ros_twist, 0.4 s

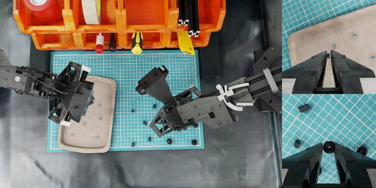R -84 -121 40, 17 -4 -98, 61 -78 14, 14. L -53 105 75, -8 -55 -83, -91 38 -16, 2. Camera -176 -5 800, 18 -4 -98, -3 -100 3

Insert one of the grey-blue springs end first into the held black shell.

right_twist: {linear: {x: -0.005, y: 0.004, z: 0.001}, angular: {x: 0.03, y: 0.03, z: 0.02}}
right_gripper: {position: 0.000}
left_twist: {linear: {x: 0.000, y: -0.006, z: 0.005}, angular: {x: -0.08, y: 0.02, z: 0.02}}
left_gripper: {position: 0.000}
